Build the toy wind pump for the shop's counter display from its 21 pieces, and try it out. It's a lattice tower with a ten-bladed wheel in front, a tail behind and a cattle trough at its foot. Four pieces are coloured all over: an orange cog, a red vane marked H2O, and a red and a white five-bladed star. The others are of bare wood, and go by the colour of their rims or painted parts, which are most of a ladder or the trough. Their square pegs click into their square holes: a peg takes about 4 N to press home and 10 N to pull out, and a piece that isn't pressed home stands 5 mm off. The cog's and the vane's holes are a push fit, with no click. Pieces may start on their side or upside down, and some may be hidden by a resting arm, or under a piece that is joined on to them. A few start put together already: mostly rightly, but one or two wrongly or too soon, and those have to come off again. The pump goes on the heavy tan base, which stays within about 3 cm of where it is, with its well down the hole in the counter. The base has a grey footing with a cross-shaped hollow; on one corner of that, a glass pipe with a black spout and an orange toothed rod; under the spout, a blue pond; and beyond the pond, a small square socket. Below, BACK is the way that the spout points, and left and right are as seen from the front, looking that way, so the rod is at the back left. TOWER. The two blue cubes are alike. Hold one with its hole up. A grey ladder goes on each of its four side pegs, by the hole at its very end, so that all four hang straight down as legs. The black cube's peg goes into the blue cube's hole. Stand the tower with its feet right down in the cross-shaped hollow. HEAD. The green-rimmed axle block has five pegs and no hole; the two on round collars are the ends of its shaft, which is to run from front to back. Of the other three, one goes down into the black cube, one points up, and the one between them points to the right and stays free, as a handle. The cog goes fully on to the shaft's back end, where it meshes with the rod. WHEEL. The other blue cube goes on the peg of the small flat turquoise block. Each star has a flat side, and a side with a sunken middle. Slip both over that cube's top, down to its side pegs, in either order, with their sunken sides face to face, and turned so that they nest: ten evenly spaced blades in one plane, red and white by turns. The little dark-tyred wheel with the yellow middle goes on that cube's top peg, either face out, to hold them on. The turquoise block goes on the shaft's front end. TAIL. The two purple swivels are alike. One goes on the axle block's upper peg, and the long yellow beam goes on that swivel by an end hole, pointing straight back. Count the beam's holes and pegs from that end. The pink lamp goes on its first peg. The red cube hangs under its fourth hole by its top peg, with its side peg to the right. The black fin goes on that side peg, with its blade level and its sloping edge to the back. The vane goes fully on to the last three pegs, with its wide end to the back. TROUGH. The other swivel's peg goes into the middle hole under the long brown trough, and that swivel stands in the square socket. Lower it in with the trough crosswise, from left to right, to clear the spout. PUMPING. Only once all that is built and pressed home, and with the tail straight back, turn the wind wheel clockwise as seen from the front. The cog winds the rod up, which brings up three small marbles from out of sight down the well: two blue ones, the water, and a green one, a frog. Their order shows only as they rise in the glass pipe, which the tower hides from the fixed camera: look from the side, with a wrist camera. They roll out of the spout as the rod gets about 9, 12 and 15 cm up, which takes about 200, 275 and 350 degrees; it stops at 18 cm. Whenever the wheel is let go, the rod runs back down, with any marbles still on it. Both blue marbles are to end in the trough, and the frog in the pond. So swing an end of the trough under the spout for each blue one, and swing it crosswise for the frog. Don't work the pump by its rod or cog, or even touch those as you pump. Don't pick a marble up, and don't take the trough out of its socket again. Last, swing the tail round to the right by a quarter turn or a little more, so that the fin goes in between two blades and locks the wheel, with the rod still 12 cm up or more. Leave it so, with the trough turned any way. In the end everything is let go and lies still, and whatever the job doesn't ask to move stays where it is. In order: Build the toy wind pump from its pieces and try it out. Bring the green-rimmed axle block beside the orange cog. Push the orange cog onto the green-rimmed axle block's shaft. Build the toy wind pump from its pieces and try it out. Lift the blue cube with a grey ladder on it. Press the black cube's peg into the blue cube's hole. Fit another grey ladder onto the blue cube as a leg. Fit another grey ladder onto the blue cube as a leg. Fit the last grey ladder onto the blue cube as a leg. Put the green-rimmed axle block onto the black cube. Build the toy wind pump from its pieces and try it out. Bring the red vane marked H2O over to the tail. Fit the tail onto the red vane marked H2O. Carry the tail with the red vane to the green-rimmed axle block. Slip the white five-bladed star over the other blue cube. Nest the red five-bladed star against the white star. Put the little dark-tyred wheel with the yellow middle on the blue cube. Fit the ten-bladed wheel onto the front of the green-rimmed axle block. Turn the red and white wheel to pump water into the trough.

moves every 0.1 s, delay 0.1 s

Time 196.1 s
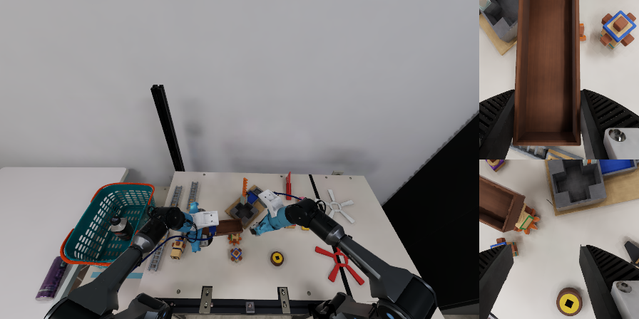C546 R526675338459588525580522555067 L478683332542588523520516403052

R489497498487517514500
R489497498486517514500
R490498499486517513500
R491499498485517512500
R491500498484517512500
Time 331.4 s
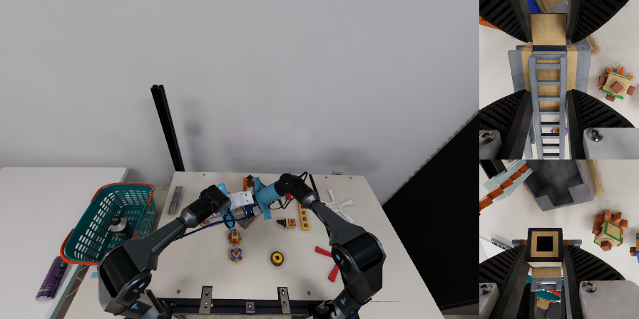C546 R513680357443580519526540412031 L499676351521590538532530410033

R504504502 L499495500501500499514
R498497499
R493491497500500503490
R492490497501500504490
R492490497501500504490
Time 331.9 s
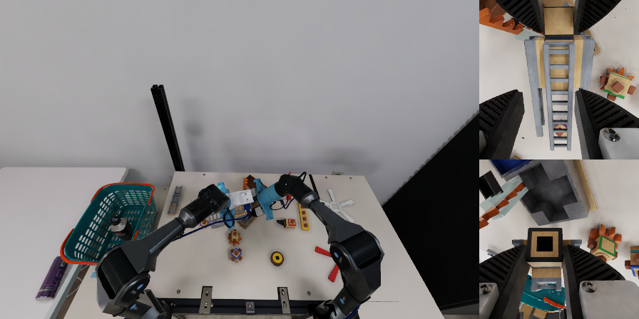C546 R516684358448583519527538412031 L499674351522589539533531411047

R492489497500500504490 L499494496
R492488497500499504490 L498486492
R492488496500499504490 L494478490
R492488496500499504490 L492473489500498499500
R491488496500499504490 L484480499499492497500
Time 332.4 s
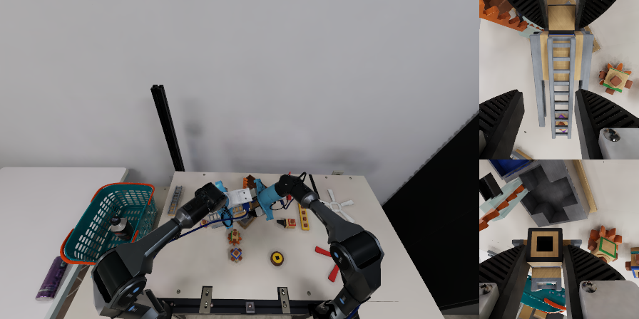C546 R517684358448583520527538412031 L497668349521589540534531411047

R491488496500499504490 L476488509498486495500
R491488496500499504490 L469499517497482494500
R491488496500499504490 L466505521496480493500
R491488496500499504490 L474506516497484494500
R492489497500499504490 L474510516497484494500
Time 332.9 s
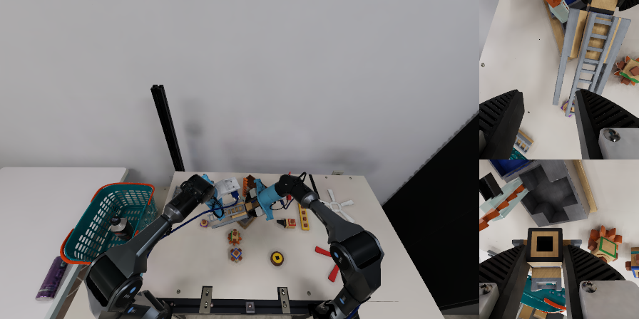C546 R516684358447583520527538412031 L484665356517589542554527420047

R494491497 L472514517497483495500
R496493498 L474515516496484495500
R497494498 L472520516496484496500
R498494498 L471523516495483495500
R498495498 L473523515495484495500
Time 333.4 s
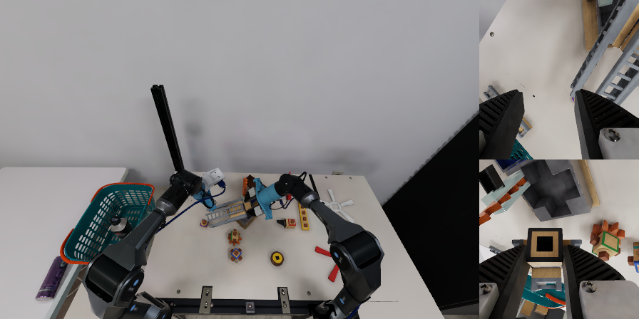C546 R515683358446582519526538412031 L472668363512590543572522434047

R498495498 L471525514495484495500
R498495498 L469527513495483495500
R497495498 L471526512495484495500
R497495498 L471527512495484495500
R498495498 L470528511495484495500
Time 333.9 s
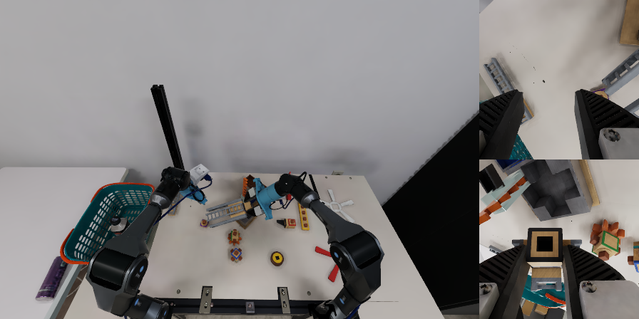C546 R515683358446582519526538412031 L459675369507591540586515451047

R499495498 L472527510495485495500
R499495498 L471529509495484494500
R499495499 L470530509495483493500
R499496498 L473528508495484494500
R498495498 L472530508495484493500
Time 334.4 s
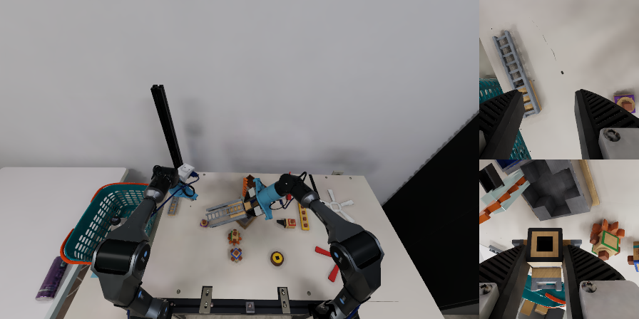C546 R515683358446582519526538411031 L445684373504593536595507470047

R498495499 L472529508495484493500
R499495499 L474527508496484493500
R499495499 L478523508497486494500
R499496499 L483518508499488495500
R498496499 L487515508499491495500
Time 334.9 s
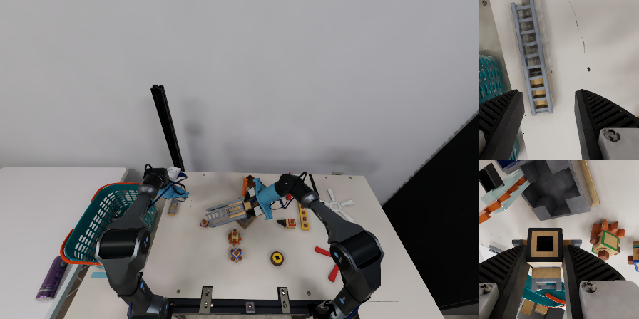C546 R515683358445582519526538411031 L434693375504595530599500489047

R498495499 L490513508499492496500
R499495499 L492512507499493496500
R499496499 L494511506500494497500
R499496499 L495510505500495497500
R498496498 L495510505500495497500
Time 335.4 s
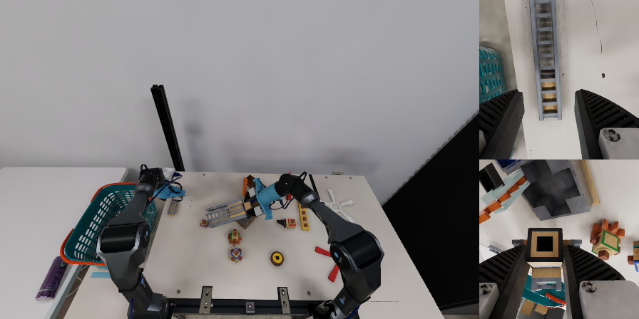C546 R515683358445582519527538412031 L430695377504595530600497497047

R498496499 L495510505499495497500
R499496499 L495510505500495497500
R499496499 L498508505500497498500
R499496499 L500506504
R499495499 L501506503
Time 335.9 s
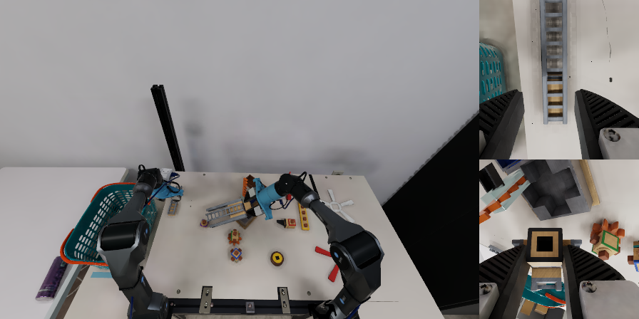C546 R515683358445582519527538412031 L428697377504596529600495501047

R499496499 L501505503
R498496498 L501505504
R498496498 L501505503
R499496499 L501505504
R499496499 L501505503
R499496499 L501505503
R499496499 L501505503
R499496499 L501505503
R499496499 L501505503
R499496499 L501504503
R499497499 L500503502
R499498499
hold
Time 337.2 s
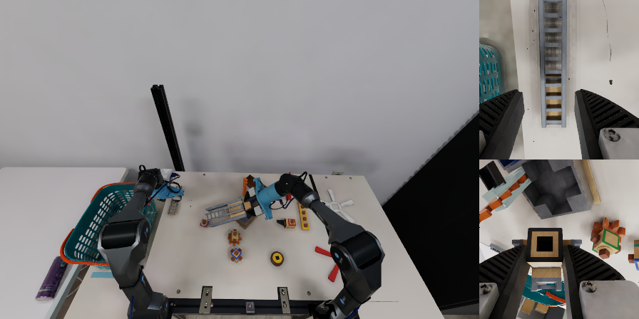C546 R515682358445581519526539412031 L428698378505596529600494502047

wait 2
L501507503
L502514505501500499500
L502512504
L503514502
L503516500
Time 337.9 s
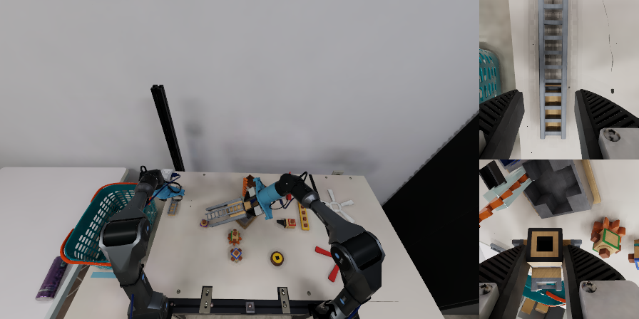C546 R515682358445581520526539412031 L429701380506595531600493503047

L503516499
L502515498
L502513498
L502512499
L502512499
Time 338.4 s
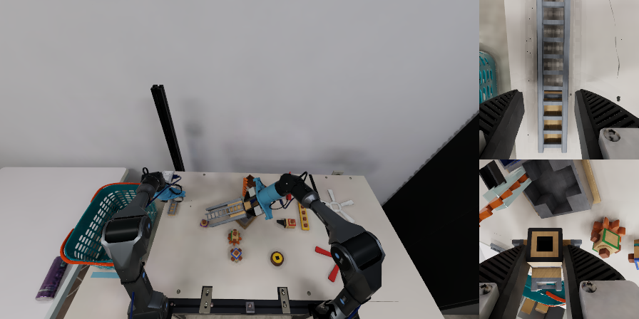C546 R515682358445581519526539412031 L428706382505595531600493503047

L502511498
L502509497
L502508496
L502506496
L502505496
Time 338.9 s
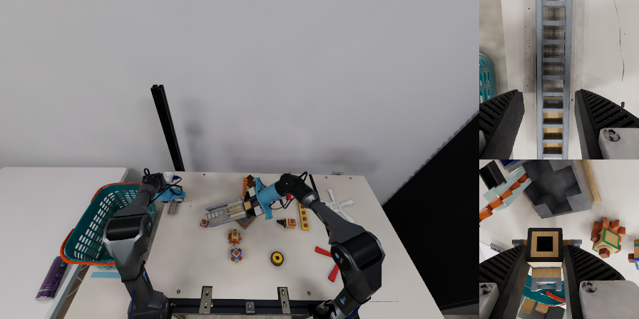C546 R515682358445581519526539412031 L428708382505595531600493503047

L502505496
L502504496
L502504496
L502504496
L502504496
L502504496
L502504496
L502503496
L502502497
L502501499
hold
